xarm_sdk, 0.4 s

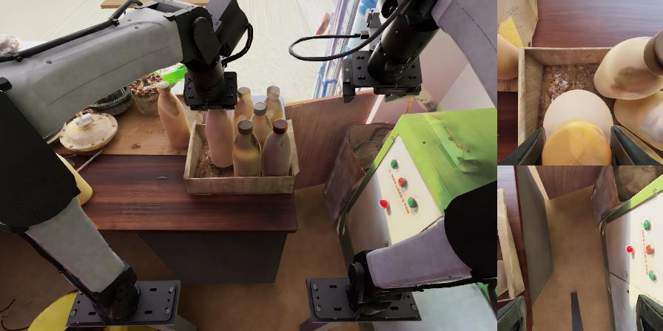R 302 -249 277, 40 -11 -91, -12 -99 7, 73. L 361 55 217, 50 2 -87, 1 -100 -1, 43. Camera -97 -19 568, 62 0 -78, -1 -100 -2
right.set_servo_cartesian([302.4, -248.6, 277.5, 175.5, -24.4, -4.8])
right.set_gripper_position(631)
left.set_servo_cartesian([360.9, 55.4, 217.1, -179.2, -29.8, 0.3])
left.set_gripper_position(372)

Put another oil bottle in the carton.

right.set_servo_cartesian([302.3, -248.7, 277.5, 175.4, -24.4, -4.7])
right.set_gripper_position(639)
left.set_servo_cartesian([360.6, 48.7, 211.9, -179.1, -29.6, 0.6])
left.set_gripper_position(0)
